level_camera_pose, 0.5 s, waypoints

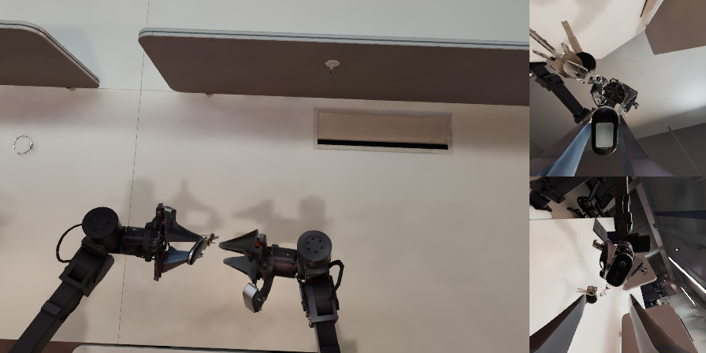R -75 776 -54, -98 16 13, -6 -82 56, 57. L -139 776 -41, 99 13 -9, 14 -52 84, 36. Camera 1039, 0 99 13, 100 0 0
R481694237402516513494418556057 L465694240599513491514448584036

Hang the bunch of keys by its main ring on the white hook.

R484701235411538527468408524044 L463704242585551508513465593000
